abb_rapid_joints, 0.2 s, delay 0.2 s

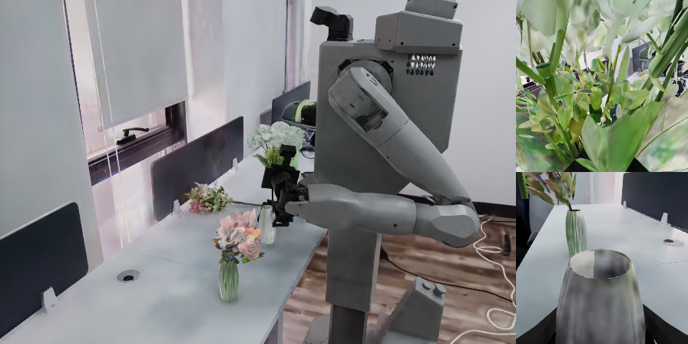R joints 7 -33 49 110 -14 6 26, 281 127 96, 19 98 -7, 98 -19 -1, 57. L joints -47 -1 30 -141 26 -4 77, 231 198 323, 52 -85 12, -83 -53 -18, 11. Camera -207 1418 776, 35 -87 -34, -93 -37 0
T_ROB_R: MoveAbsJ [7.2,-32.8,49.0,110.5,-13.7,5.7,26.0], vmax, fine, tool0;
T_ROB_R: g_MoveTo 56.8;
T_ROB_L: MoveAbsJ [-46.7,-0.8,30.4,-141.3,25.7,-3.7,77.0], vmax, fine, tool0;
T_ROB_L: g_MoveTo 10.6;

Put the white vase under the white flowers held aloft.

T_ROB_R: MoveAbsJ [6.2,-30.6,50.1,106.2,-12.4,8.2,26.5], vmax, fine, tool0;
T_ROB_R: g_MoveTo 15.9;
T_ROB_L: MoveAbsJ [-42.6,-0.2,23.6,-140.7,20.1,-2.0,73.1], vmax, fine, tool0;
T_ROB_L: g_MoveTo 6.7;
